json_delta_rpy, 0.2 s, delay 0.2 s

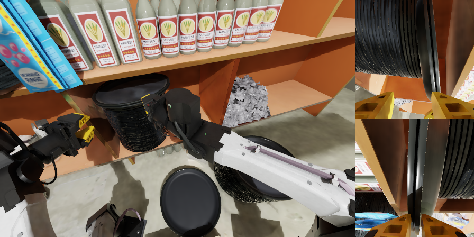R 308 195 625, 60 80 0, 0 0 -100, 8. L 210 361 607, 97 -6 -23, 22 -11 97, 34. Camera -6 18 865, 70 17 -69, 15 -98 -8

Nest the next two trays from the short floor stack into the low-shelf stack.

{"right": {"position": {"x": 11.6, "y": 8.8, "z": -8.0}, "rotation": {"roll": 0.3, "pitch": 0.0, "yaw": -0.1}, "grip": 0.08}}
